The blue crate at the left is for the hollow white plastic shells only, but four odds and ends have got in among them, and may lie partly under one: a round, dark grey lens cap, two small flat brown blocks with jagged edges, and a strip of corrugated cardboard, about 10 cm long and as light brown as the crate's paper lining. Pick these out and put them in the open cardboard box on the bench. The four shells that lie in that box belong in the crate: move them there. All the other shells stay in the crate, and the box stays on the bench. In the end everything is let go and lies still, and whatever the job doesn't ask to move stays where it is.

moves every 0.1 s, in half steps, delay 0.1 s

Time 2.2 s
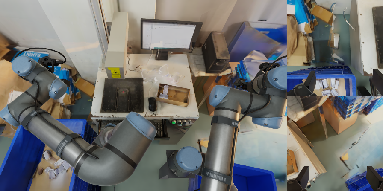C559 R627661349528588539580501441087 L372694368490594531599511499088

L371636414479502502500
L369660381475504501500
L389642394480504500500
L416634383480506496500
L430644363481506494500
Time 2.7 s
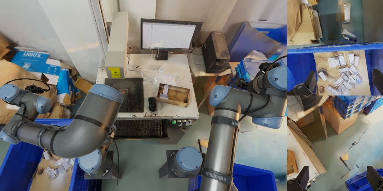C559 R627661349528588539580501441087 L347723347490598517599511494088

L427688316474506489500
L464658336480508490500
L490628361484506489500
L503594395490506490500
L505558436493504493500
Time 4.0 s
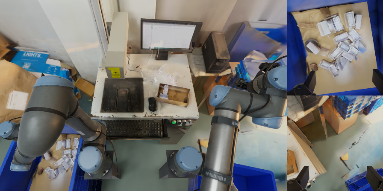C559 R627661349528588539580501441087 L337762308500600500599500487088

L458528483500522502500
L448538477500528502500
L440550473500534502500
L433560468500540502500
L430572463500544502500
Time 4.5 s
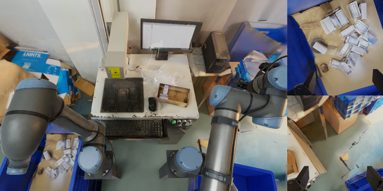C559 R627661349528588539580501441087 L327770304499600500594501466088

L429580459499548504500
L429590457497550504500
L434598454497552504500
L439604451498552502500
L447608450498552502500
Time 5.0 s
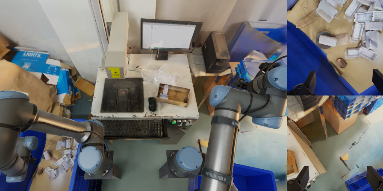C559 R627661349528588539580501441087 L310792293496600499571502430088

L455610452498550502500
L464612454498548502500
L472608456498546502500
L479602461498544502500
L486592467498540502500
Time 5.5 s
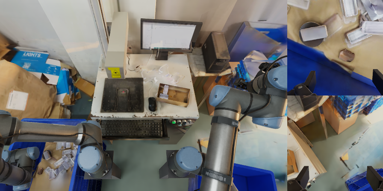C559 R627661349528588539580501441087 L302817282495600499539501408088

L491582472498534502500
L495568476498526502500
L497550483498520502500
L500530490500512500500
L501514494
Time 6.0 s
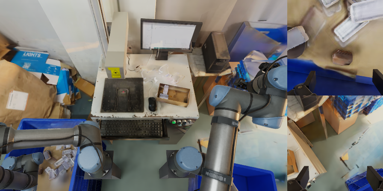C559 R627661349528588539580501441087 L300830278493600498521500402088

L500504498
hold
hold
hold
L502512500500498500472
L504524499500498500472
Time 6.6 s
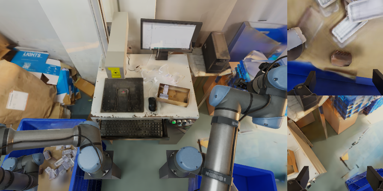C559 R627661349528588539580501441087 L301832277494600499520500402087

L502532498500498500473
L500528498500500500489
L496526499
L498524500
L498522500
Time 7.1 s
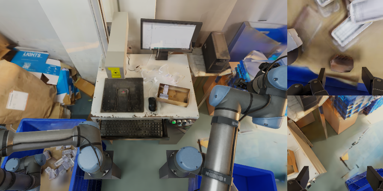C559 R627661349528588539580501441087 L301838277494600499520500402060

L500518500
L498514500
L498514500
L498514500
L498514500
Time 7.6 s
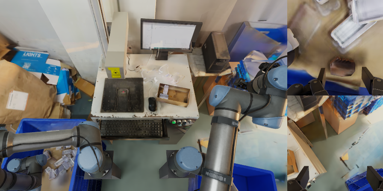C559 R627661349528588539580501441087 L300841277494600499520500402060

L498512500
L498510500
L500510500
L500508500
L500508500
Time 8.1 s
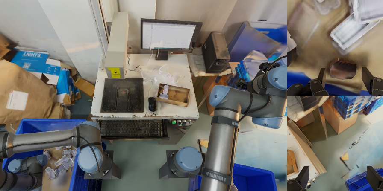C559 R627661349528588539580501441087 L300844277494600499520500402060

L498508500
L500508500
L500506500
L500506500
L498506500
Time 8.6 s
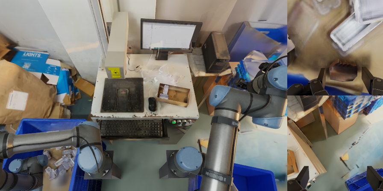C559 R627661349528588539580501441087 L300845277494600499520500402060

L498506500
L500506500
L500506500
L500506500
L498506500
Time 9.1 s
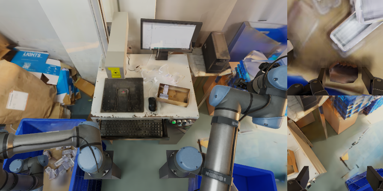C559 R627661349528588539580501441087 L300847277494600499520500402060

L500506500
L500504500
hold
hold
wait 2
L500500500500500500471
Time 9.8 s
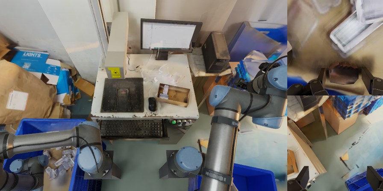C559 R627661349528588539580501441087 L300847277494600499520500402060

L500500500500500500471
L500500500500500500472
L500500500500500500484
L500500500500500500484
L500498500500500500484
L500486500
L502474500
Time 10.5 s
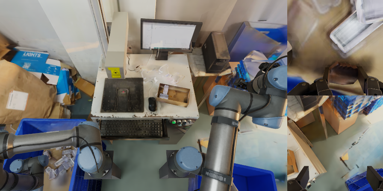C559 R627661349528588539580501441087 L300847277494600499520500402047

L500466500
L500466500
L498466500
L500464500
L500464500
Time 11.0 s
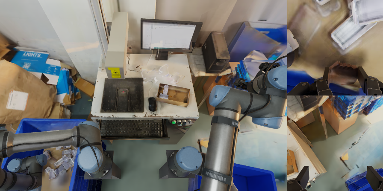C559 R627661349528588539580501441087 L301840277494600499520500402047

L500464500
L498464500
L500466500
L500478500
L498490500
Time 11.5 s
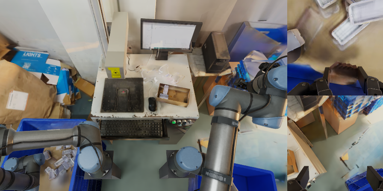C559 R627661349528588539580501441087 L301833277494600499520500402047

L498496500
L498496500
L498498500
L496498499
hold
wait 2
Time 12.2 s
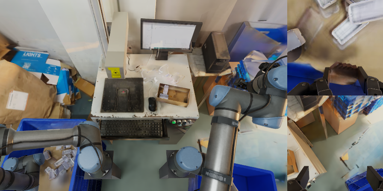C559 R627661349528588539580501441087 L301833277494600499520500402047

hold
L501492506
L501470527500504500490
L504436558500512500490
L512404590500520498490
L525378615500526498490
L546358636500530498490
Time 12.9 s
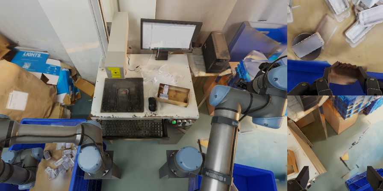C559 R627661349528588539580501441087 L303817291494600500510500400047

L572346649498532498490
L599340655499536496490
L626344650499536496490
L649352639501538496490
L669368622500538498490
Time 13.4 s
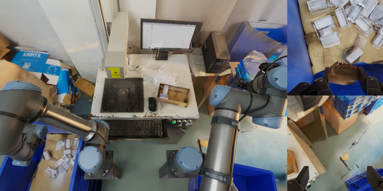C559 R627661349528588539580501441087 L327781326497600500482500402047

L679384602498538498490
L682402578498536498490
L672422556498532498490
L654442536498528498490
L631458521498524498490
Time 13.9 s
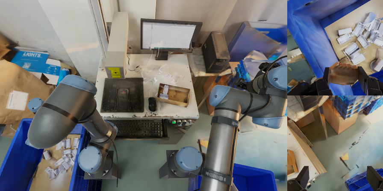C559 R627661349528588539580501441087 L367759343499600500455500410047

L598472510498518498490
L561486502500510498490
L524496501
L506500499
hold
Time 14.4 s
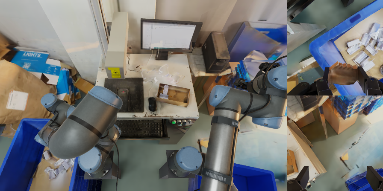C559 R627661349528588539580501441087 L380755344500600500448500414047

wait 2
L505500503500502500490
L520498514500506500490
L543494529500514500490
L566490544500520500490
L589486553500528500490
L611484557500532500490
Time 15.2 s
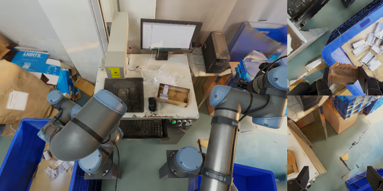C559 R627661349528588539580501441087 L391754352500600500439500421047

L632480555500538500490
L649478549500542500490
L664476538500544500490
L675476522500546500490
L683474505500548500490
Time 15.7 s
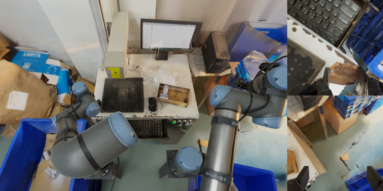C559 R627661349528588539580501441087 L425749362500600500416500445047

L685474485500550500490
L681474465500550500490
L672476447500548500490
L658476434500546500490
L642478423500544500490
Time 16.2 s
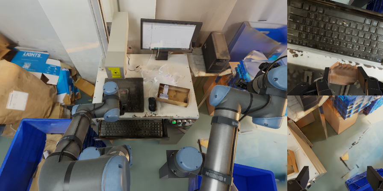C559 R627661349528588539580501441087 L462744355500600500402500478047

L623480417500540500490
L605482417500536500490
L585484423500532500490
L565486434500526500490
L545490448500518500490
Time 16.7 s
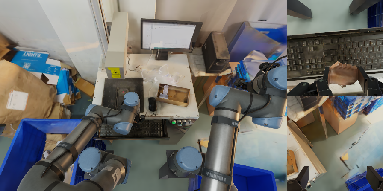C559 R627661349528588539580501441087 L489739335500600499401500510047

L527494469500510500490
L513498486
hold
hold
hold
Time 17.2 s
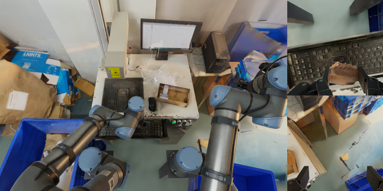C559 R627661349528588539580501441087 L493739331500600500401500514047

hold
L506496509
L527482536502502500490
L559468573502504498490
L593458607505504497490
L622462631503504495490
L650472647505504495490
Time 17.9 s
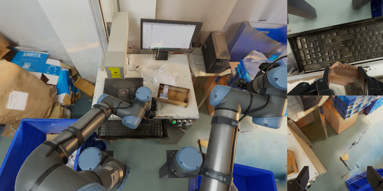C559 R627661349528588539580501441087 L505733346501600501401501516047

L671490651503506495490
L685512644503506495490
L688534628503506495490
L678550606503504495490
L657556581503504496490
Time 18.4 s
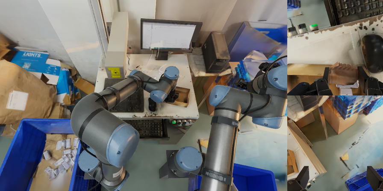C559 R627661349528588539580501441087 L549734381506600505402505521047

L623552558
L577536532500502498490
L532518515
L506504501
hold
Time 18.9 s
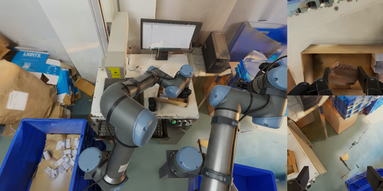C559 R627661349528588539580501441087 L566741388508600505403507522047

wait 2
L504506509
L510512520
L509510518
L502518509
L500526502
L500534502
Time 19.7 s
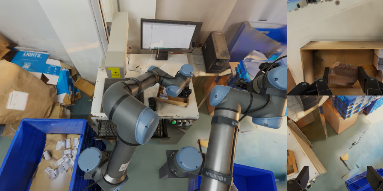C559 R627661349528588539580501441087 L567745391508600505403507522047

L498532502
L498530500
L498528500
L500522500
L500520500
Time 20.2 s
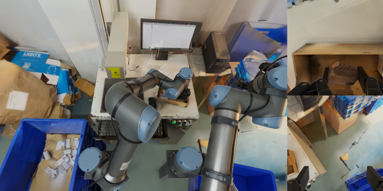C559 R627661349528588539580501441087 L567751391508600505403507522047

L500520500
L498520500
L498518500
L500516500
L500514500
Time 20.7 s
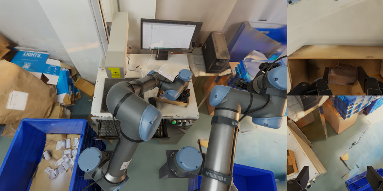C559 R627661349528588539580501441087 L567754391508600505403507522047

L500514500
L498512500
L498512500
L498510500
L500510500
